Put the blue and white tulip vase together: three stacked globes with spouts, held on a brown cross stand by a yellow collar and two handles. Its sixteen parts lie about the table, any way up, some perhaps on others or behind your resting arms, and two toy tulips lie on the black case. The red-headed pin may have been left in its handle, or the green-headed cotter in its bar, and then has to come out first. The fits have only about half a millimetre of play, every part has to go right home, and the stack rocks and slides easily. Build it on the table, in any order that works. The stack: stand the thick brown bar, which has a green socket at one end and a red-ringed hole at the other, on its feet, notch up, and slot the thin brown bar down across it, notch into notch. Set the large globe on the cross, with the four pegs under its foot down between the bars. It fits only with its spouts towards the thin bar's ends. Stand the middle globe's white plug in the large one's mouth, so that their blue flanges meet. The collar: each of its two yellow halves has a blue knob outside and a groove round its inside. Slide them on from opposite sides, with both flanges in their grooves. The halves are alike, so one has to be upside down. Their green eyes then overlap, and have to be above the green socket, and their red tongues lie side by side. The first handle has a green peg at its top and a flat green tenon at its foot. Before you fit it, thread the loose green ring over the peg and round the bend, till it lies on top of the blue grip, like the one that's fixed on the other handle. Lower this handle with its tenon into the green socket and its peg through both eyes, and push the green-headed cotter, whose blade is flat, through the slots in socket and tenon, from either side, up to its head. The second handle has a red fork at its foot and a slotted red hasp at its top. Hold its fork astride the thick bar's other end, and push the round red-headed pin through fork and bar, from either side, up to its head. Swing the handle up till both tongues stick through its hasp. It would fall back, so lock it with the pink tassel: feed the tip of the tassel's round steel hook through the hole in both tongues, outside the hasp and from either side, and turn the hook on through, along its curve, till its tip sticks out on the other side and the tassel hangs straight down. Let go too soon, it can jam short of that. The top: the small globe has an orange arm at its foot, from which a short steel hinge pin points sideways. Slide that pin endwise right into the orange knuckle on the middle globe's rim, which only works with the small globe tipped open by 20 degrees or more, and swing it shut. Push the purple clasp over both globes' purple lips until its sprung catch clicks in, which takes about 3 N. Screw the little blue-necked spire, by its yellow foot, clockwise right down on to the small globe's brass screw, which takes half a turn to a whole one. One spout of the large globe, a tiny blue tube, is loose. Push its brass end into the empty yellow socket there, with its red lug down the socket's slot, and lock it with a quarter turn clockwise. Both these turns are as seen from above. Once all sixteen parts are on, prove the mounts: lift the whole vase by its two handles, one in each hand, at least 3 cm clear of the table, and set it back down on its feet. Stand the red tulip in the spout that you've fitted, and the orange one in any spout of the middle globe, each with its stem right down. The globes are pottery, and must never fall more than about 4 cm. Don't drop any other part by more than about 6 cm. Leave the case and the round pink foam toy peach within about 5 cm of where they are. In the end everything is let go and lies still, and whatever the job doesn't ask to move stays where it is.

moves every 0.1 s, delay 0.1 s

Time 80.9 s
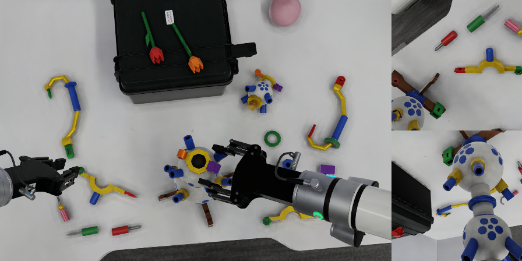C574 R507679287420549533462501407050e619615245 L447702290542584535415523547026e391600225

L500520489505501508500
L503524489505499508500e502549466
L505530485505497508500
L508529484503496506500
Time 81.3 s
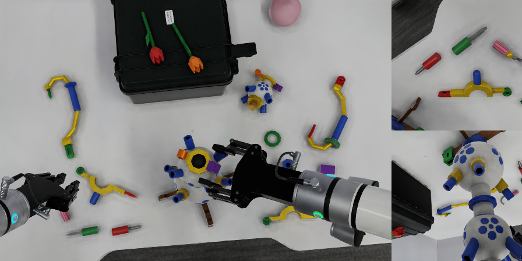C574 R507679287420549533462501407050e619615245 L446712286529586541411508546024e392610220

L509524487503496505500
L508517492503497504500
L507514492502497503500
L503507497
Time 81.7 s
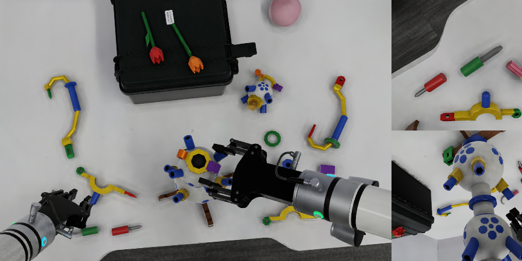C574 R507679287420549533462501407050e619614245 L450721281521586546409500541024e399626208

L501503498
hold
hold
hold
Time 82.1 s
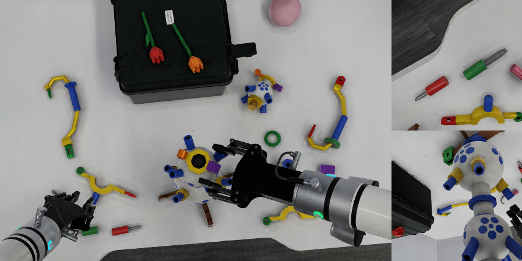C574 R507679287420549533462501407050e619614245 L450723281520586547409499540024e401630206

hold
L500507499
L500514499
L501522498
L502525499
L503525501
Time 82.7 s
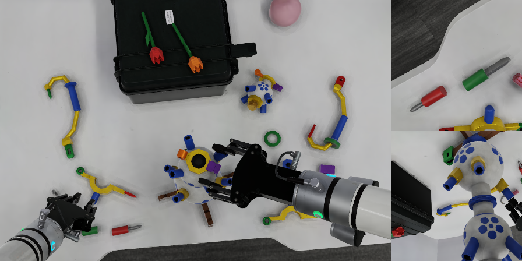C574 R507679287420549533462501407050e619614245 L449729281519586547408499540024e403632206

L504522503
L506518506
L506515507
L506510507
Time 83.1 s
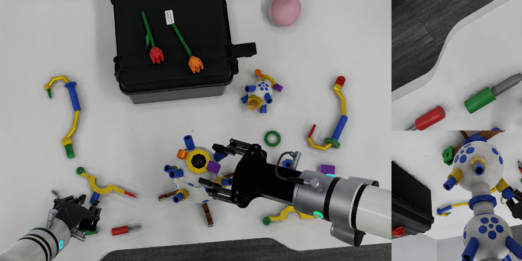C574 R507679287420549533462501407050e619614245 L450738282519586546408499540024e407636208

L505508505
L504504502
L503501501
L502500501499501500476
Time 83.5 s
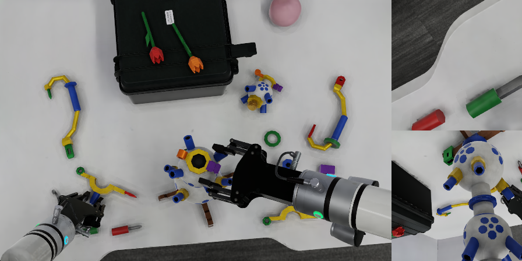C574 R507679287420549533462501407051e619614245 L451741283519586547408499540024e409638210

L502500500499501500476
L500500500500500500487e502502496
L499500499500500500488e502503494
L500500499500499499488
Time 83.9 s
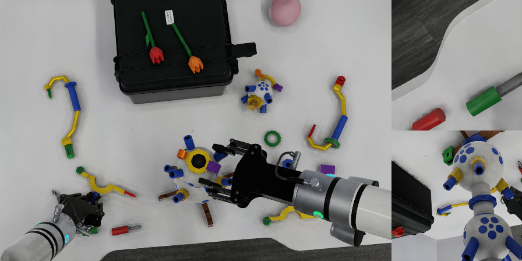C574 R507679287420549533462501407051e619614245 L451741284520586546409499541013e409638210

L500500500500500500488
hold
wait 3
R500493502497501503500 L501489500
R499486504494502505500 L502478500
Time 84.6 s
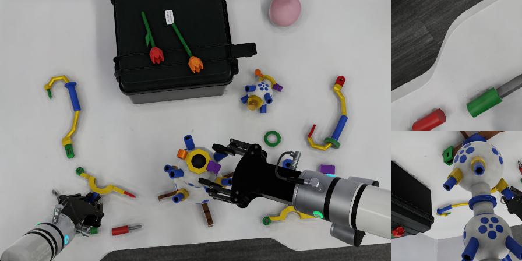C574 R506679287419549533462499408051e619614245 L451740283520587546409499541013e409638209

R500480509491503508500 L505466500500502501490
R500476512488503510500 L508460498499504503490
R500479516484504513500 L516454500498507504490
R499483518482504515500 L520452500498510504490
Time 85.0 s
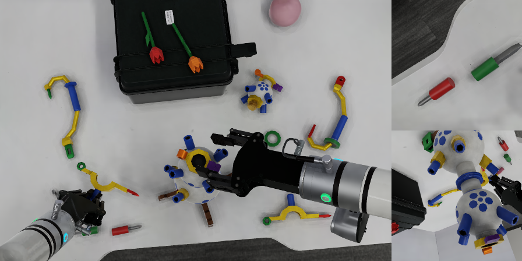C574 R505670290414543529459478411051e619608249 L455726283520588544411498545013e405634211

R499494518482503514500 L524455500498514503490e496490524
R498502516484502513500 L525461499497516503490e499490528
R497509513487502511500e487516510 L528468499497519500490
R495512509489501509500 L529473500498522499490
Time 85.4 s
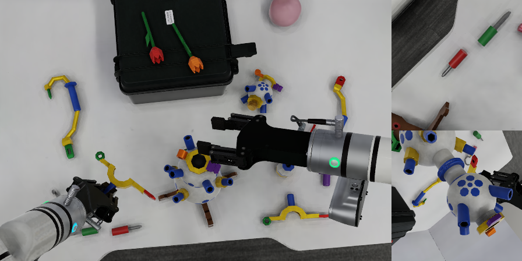C574 R505669297409534523462448424051e615605255 L466709283525590536423497563013e402629222

R496513504491500506500 L525483500499523498490
R497511503493500505500 L527489500500525496490
R497505502497500503500e496513499 L522498499500522496490
R498503500e500509495 L521503501501520495490e506499512
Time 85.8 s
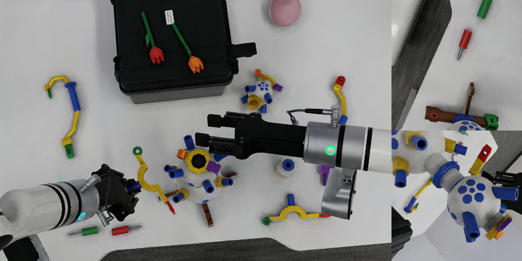C574 R504672299406528520466436431051e611611257 L477703283539589524450499586013e401621233

R500503498 L520505501501515496490e510507509
R501504498 L524504502500510496490
L524501503500506497490
L520500504
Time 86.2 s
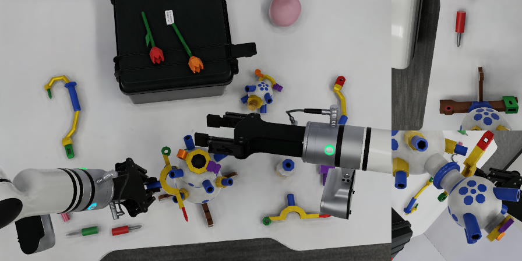C574 R504673299406528520466436431051e611613256 L485705284547587516469499595013e404622238

L511499502
L503500501
hold
hold
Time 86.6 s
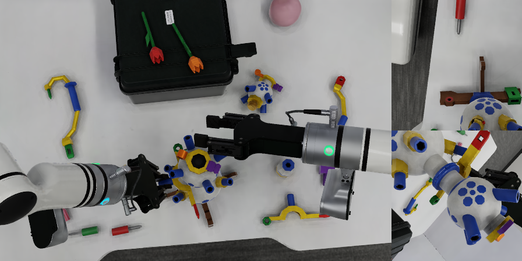C574 R504673299406528520466436431051e611613256 L489705285548586516469500595013e407623241

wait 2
L501500499
L501500499501501499490
L502500499
L503500500
L505500501
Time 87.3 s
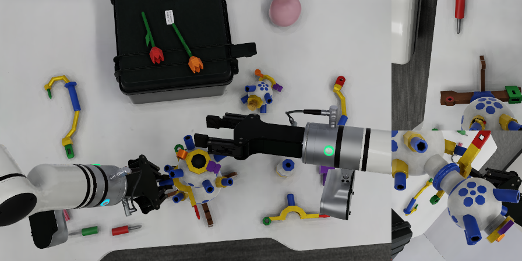C574 R504673299406528520466436431051e611613256 L489705285548586516470499595013e407623241

L505500502
L504500502
L503500501
L504500501
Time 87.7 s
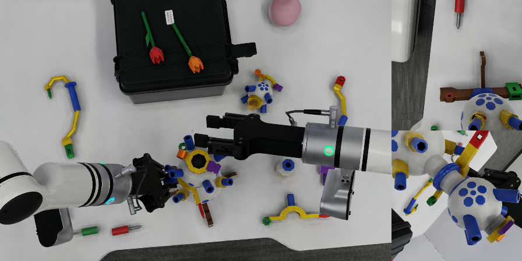C574 R504673299406528520466436431051e611613256 L491705286549586516470499595013e408624242

L504500501
L504500502
L504500501
L504500501
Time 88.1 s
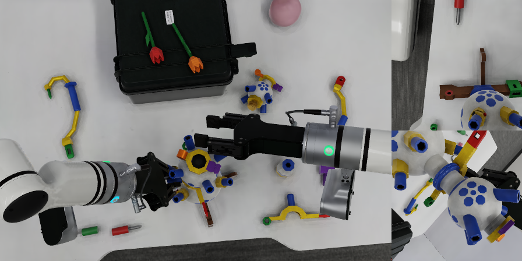C574 R504673299406528520466436431051e611613256 L492705286549586516470499595013e409624242

L504500501
L502500501
L501500500
hold
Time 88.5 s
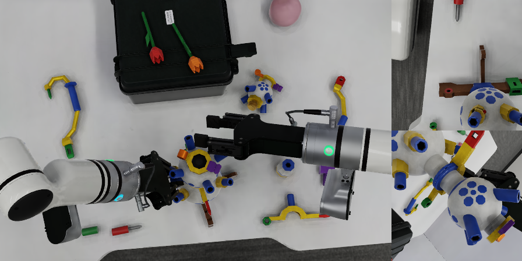C574 R504673299406528520466436431051e612613255 L494705287549586516470499595013e410624243

hold
R504500499501504498500 L500500500500500500514
R509501499502508495500 L500500500500500500512
R516502496502513491500 L500500500500500500509
R521504496503516488500
R526511491501520486500 L497495499
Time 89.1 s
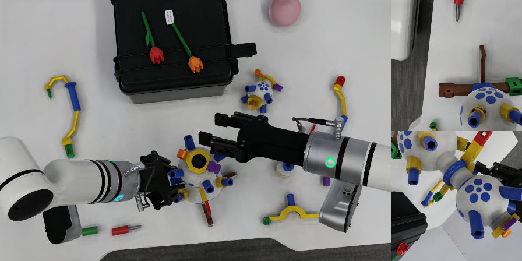C574 R507672300413535534452444433051e617614247 L494705287549586516470499595023e410624243

R530517489499523484500 L494489498
R529525485494522483500 L490483498
R526526487492521484500 L487481498
R524526490490518484500 L491489499
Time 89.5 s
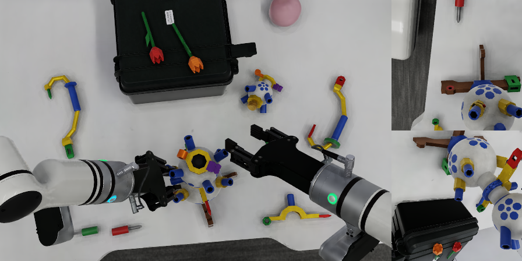C574 R520680297438554557422461452051e619627228 L492699285549586516471499596023e408621243

R522526490488517485500 L496498500
R520527492486514485500
R517528491483511486500e473510542
R517530493481508487473e477499547
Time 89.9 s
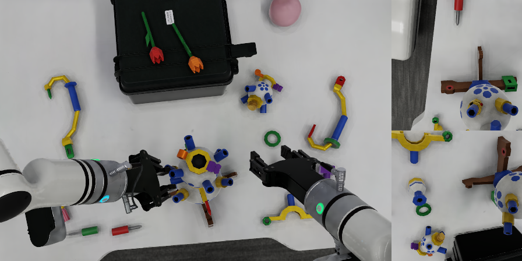C574 R532693294468577556405475479051e608638231 L490698285549586516470499596023e406620242

R518532494480505487473
R518535494479503489483
R517536493479502490500
R515534494481501492500
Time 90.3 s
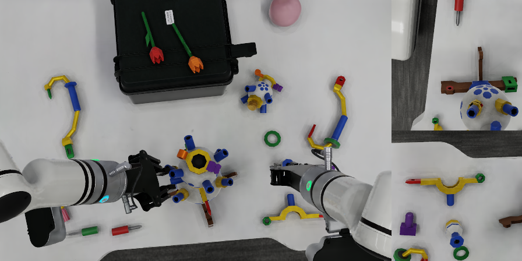C574 R540707291488594532401490492025e599636246 L490698285549586516470499595023e406620242

R511531495482500494500
R509526497485500496500
R507522498488500497500
R504517498491500498500
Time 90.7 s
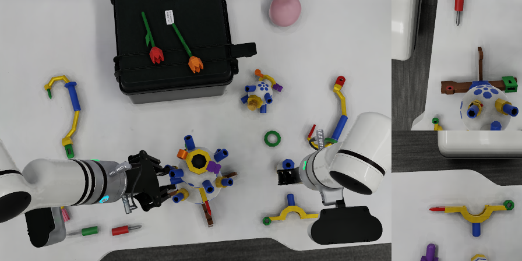C574 R547720289498600509400498493025e593634254 L490698285549586516470499595023e406620242

R502513499493501499500
R499506500497501500500
R498501501
R498500501
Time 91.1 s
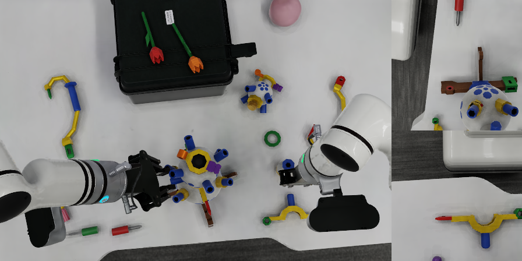C574 R548724288500600501400500494025e590634256 L490698285549586516470499595023e406620242

R498500501
R498500501
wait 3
R499506497
R500512493
R500519488499500500500
R500522487
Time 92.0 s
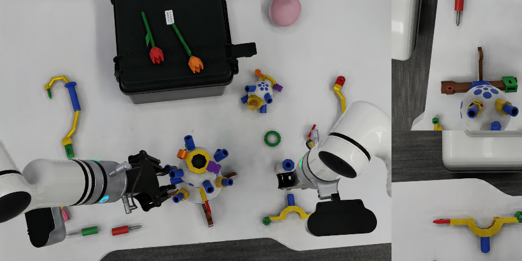C574 R548728287500600502400500493025e589635254 L490698285549586516470499595023e406620242

R499523488
R499523490
R499520494
R499517497499500500500
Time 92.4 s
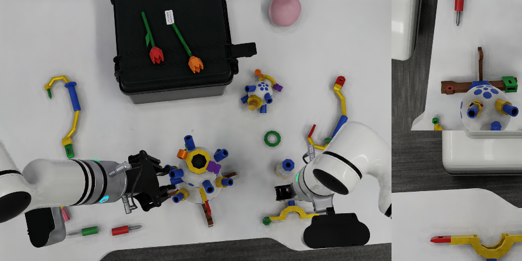C574 R548737283500600501400500493025e588639251 L490698285549586516470499595023e406620242

R499513499
R498511499
R498506500
hold
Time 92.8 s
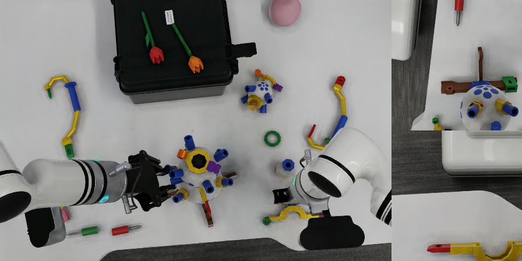C574 R548742282500600500400500493025e586640250 L490698285549586516470499595023e406620242

R500500500500500500476
R500500500500500500476
R500500500500500500487
R500500500500500500488
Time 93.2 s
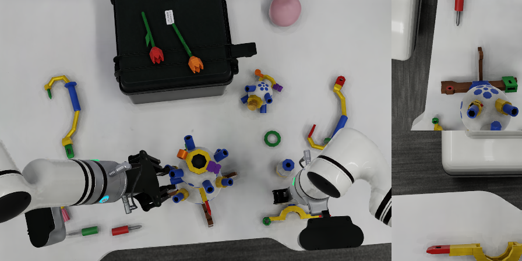C574 R548742282500600500400500493013e586640250 L490698285549586516470499595023e406620242

R500500500500500500488
R500500500500500500488
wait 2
R500500500
hold
R500490501
R501479501
R507475503499508501490
R515477504499516501490
R522483504498522500490
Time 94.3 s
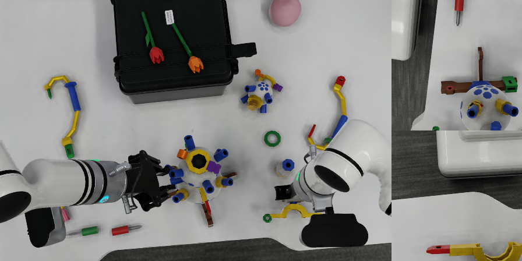C574 R549734283499600499400499502013e589639251 L490698285549586516470499595023e406620242

R524487503497525501490
R523490502497527501490
R522492501496528500490
R517494500496528500490
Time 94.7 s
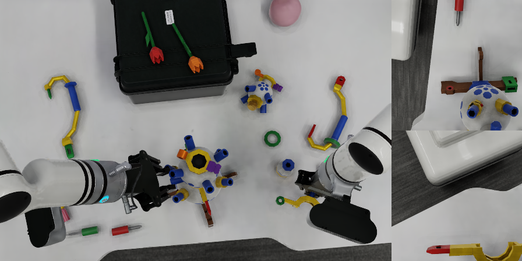C574 R557729285497600496408498538013e594637249 L490698285549586516470499595023e406620242

R515496500496528499490
R513497498497529499490
R511498498497529499490
R509499497498528498490
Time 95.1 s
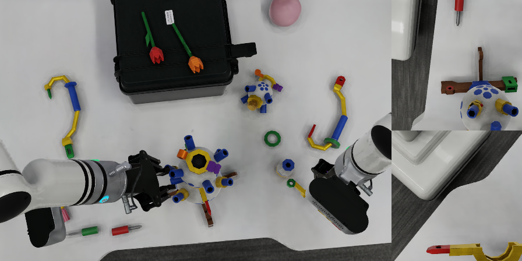C574 R562727285495600494432501574013e595638248 L490698285549586516470499595023e406620242

R507500497499529497490
R503502496500529497490
R501503495501528497490
R497505494501528498490
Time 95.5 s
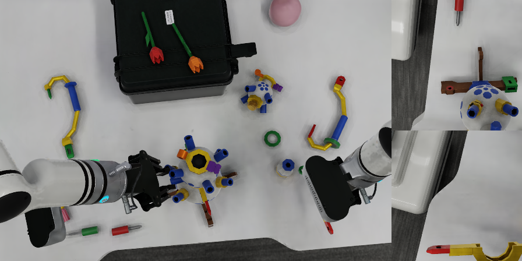C574 R565728285497600495470504595013e595640244 L490698285549586516470499595023e406620242

R494507493501528498490
R492508493502525498490
R490509493502522498490
R492513494501518499490
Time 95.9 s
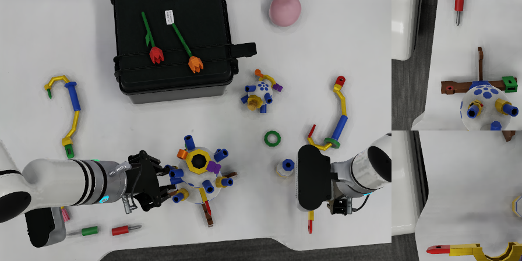C574 R563730283500600499510501600013e591645239 L490698285549586516470499595023e406620242

R493516495501514500490
R496518497501508500490
R498519498
R499515499e502498504
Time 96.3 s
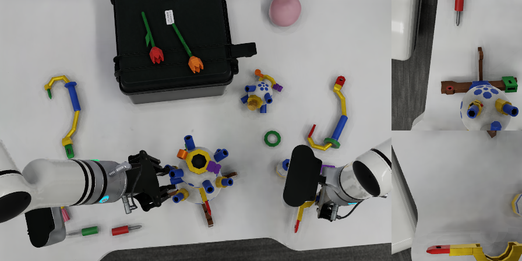C574 R561737282500600500526500597013e588648236 L490698285549586516470499595023e406620242

R500510499e505496505
R502506503
R503506502
R501504501
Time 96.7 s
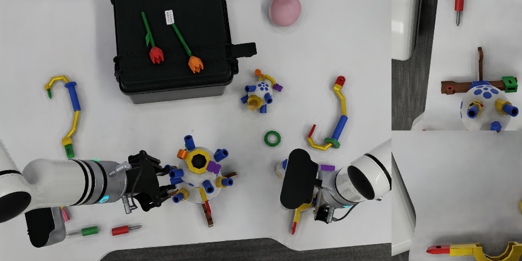C574 R561741281500600500526500597013e588647237 L490698285549586516470499595023e406620242

hold
hold
hold
R499500500500500500514
R499500500500500500512
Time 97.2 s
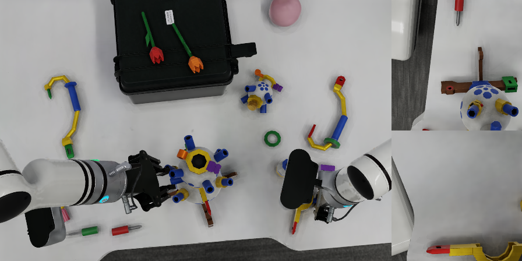C574 R561742281500600500526500597013e588647237 L490698285549586516470499595023e406620242

R500500500500500500510
hold
hold
hold
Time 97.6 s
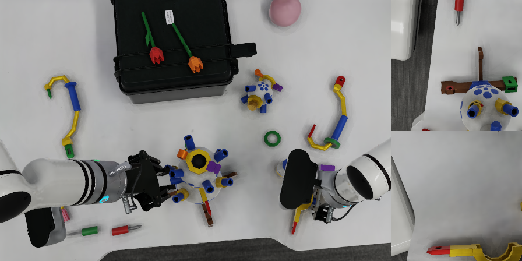C574 R561742281500600500526500597024e588647237 L490698285549586516470499595023e406620242

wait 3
R500493500
R500487500
R501481501
R502478500
R502486500
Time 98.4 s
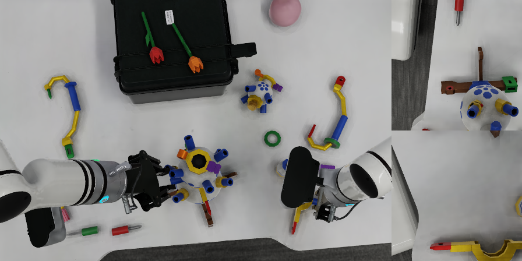C574 R561736281500600500526500597024e589647237 L490698285549586516470499595023e406620242

R501495500e506496503
Re504497503
R501498502
R501499502
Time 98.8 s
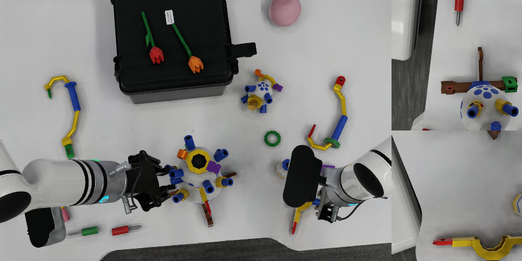C574 R561734281500600500526500597024e591646237 L490698285549586516470499595023e406620242

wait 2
R504498500501500504500
R509497498503500509500
R517496495504501513500
R522496492505502517500
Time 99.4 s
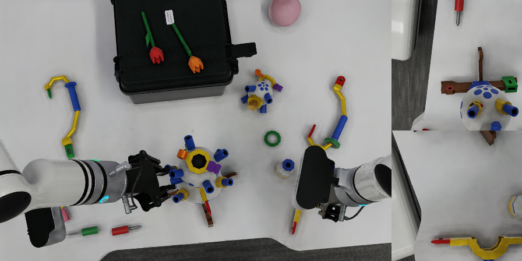C574 R562733281490600503525500597024e596645233 L490698285549586516470499595023e406620242

R525496491505502518500
R525496489505502518500
R522496491504503515500
R519497492503503513500
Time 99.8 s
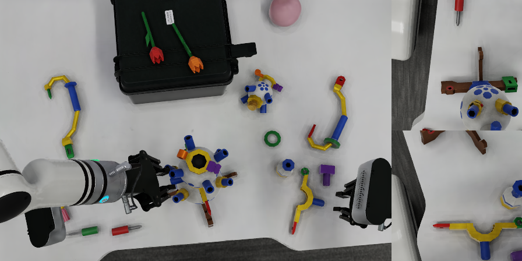C574 R570730279465593510524499597024e606642221 L490698285549586516470499595023e406620242

R513498494502502511500
R510499495501502508500
R505499497500501504500
R502499498
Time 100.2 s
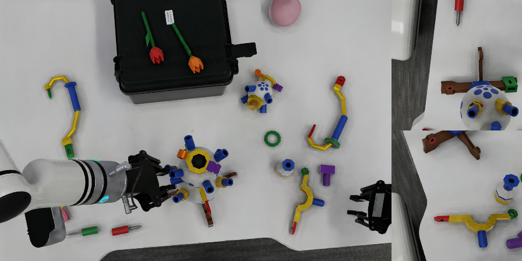C574 R575729278453587513525499597024e609640217 L490698285549586516470499595023e406620242

hold
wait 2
R493503502
R487507504
R479511506
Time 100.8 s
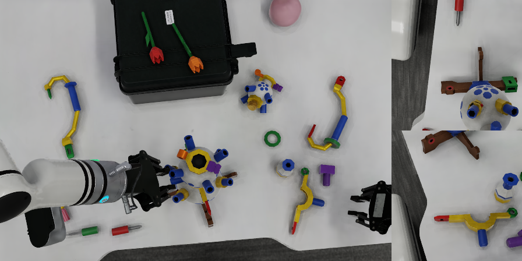C574 R574730278453587513526500596024e609640218 L490698285549586516470499595023e406620242

R476512507
R476514506
R479515506
R484515504
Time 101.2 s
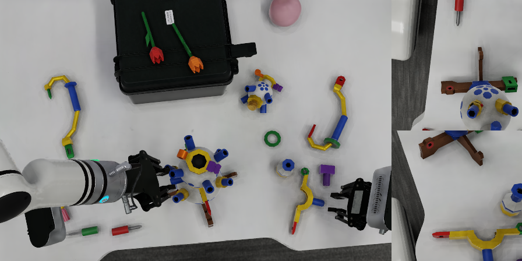C574 R567734280453587513526500596024e605643220 L490698285549586516470499595023e406620242

R487514504
R490512502
R491510501
R494505500
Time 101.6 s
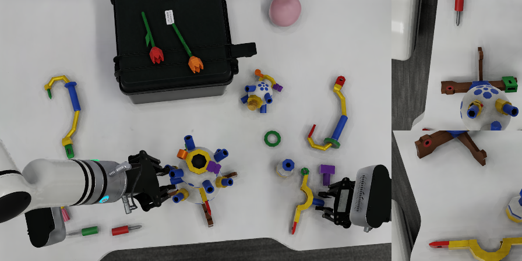C574 R562740281452587513526500596024e601645223 L490698285549586516470499595023e406620242

R497502500
R499501500500500500476
R499501500500500500476
R498500500500500500487
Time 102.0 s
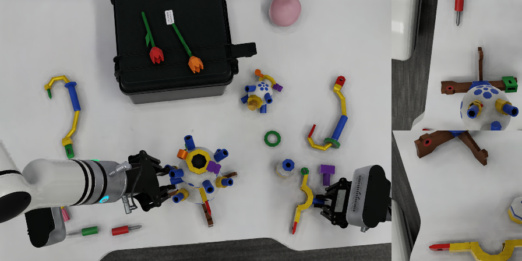C574 R562741281452587513526500596013e600645223 L490698285549586516470499595023e406620242

R498500500500500500489
R498500500501499500489
R498500499501499500489
R498501499
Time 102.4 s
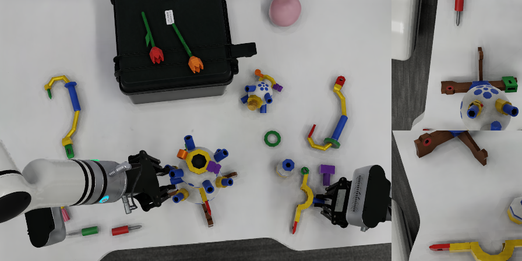C574 R562741282453587513526500597012e600645223 L490698285549586516470499595023e406620242

R498501499
hold
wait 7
R500491500 L495492502500500499500
R500482500 L491485503501501497500
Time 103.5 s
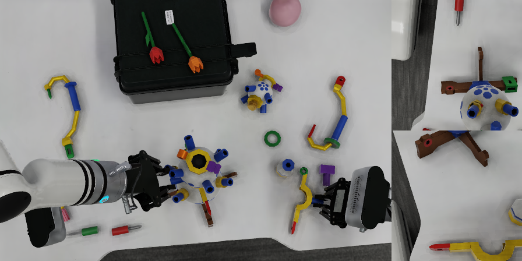C574 R561741281452587513526500597012e601645222 L490697285549586516470499596023e405619242

R496471504500498500490 L485477506502502495500
R492466505500495499490 L482472505501503494500
R483460510501491499490 L484464510502503491500
R478458513501489499490 L486459511503504489500
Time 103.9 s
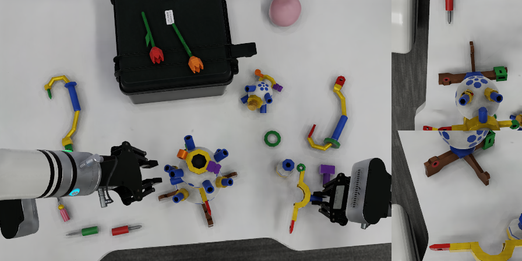C574 R557729282452587510522501598012e603644223 L484687287556581516476498597023e400614238

R473459515501486499490 L502462514504505487500
R470461516501485499490 L518468515504505486500e507514501
R466465518501485500490 L535479513503505487500e516523509
R463468518501484500490 L542489511503505489500
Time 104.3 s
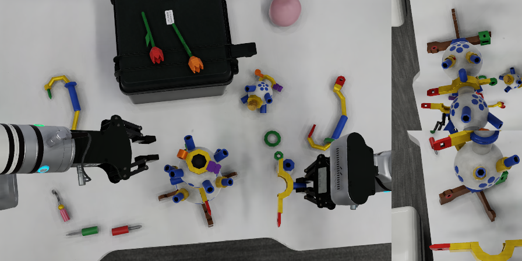C574 R546714286452587501504501600012e603640235 L487673293571569516483494598023e399615235

R462474518501484500490 L543496508503504491500
R460479518501484501490 L540499508503503493500
R463487515501485502490 L534502506502503495500
R465493513500487502490 L529501506502502495500
